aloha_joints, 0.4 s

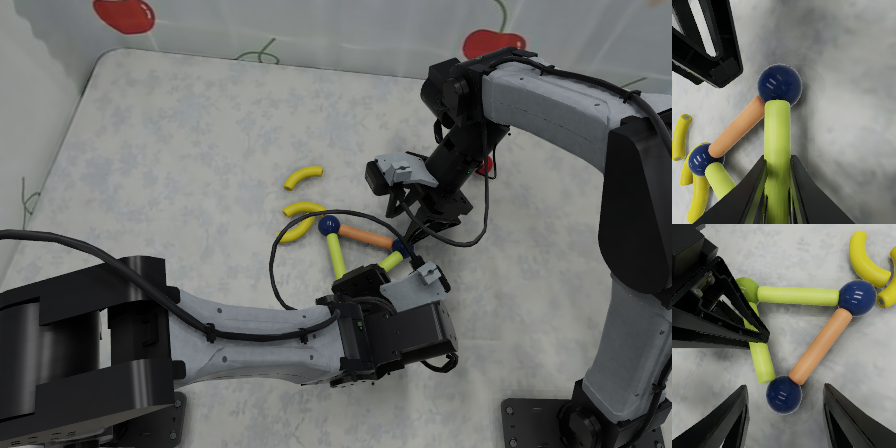R joints 24 118 84 -70 -38 -89, 261 -81 75, -42 49 -76, 89 38 -25, 52. L joints -77 112 59 -14 -43 -7, 199 -46 34, 73 -13 -67, -63 -53 -57, 16. Camera -11 2 696, 40 2 -92, 2 -100 -1
[-1.343, 1.954, 1.030, -0.242, -0.747, -0.118, 0.17, 0.419, 2.067, 1.473, -1.224, -0.662, -1.548, 0.53]

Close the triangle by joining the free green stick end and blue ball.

[-1.343, 1.954, 1.030, -0.242, -0.747, -0.119, 0.00, 0.306, 2.012, 1.215, -0.984, -0.873, -1.527, 0.53]
